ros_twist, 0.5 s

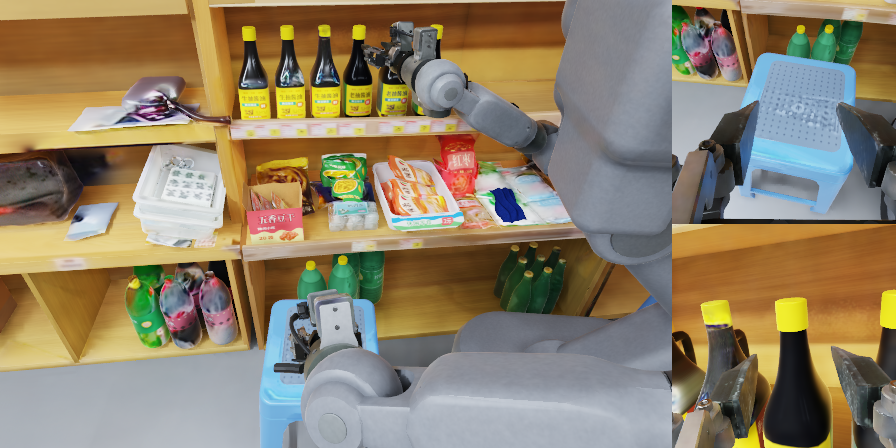R 422 -426 554, 48 -88 0, -88 -48 0, 52. L 474 249 306, 23 -77 -59, -96 -29 0, 51. Camera 397 704 870, 8 -79 -61, -99 -10 -1

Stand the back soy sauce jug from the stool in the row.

finished: true
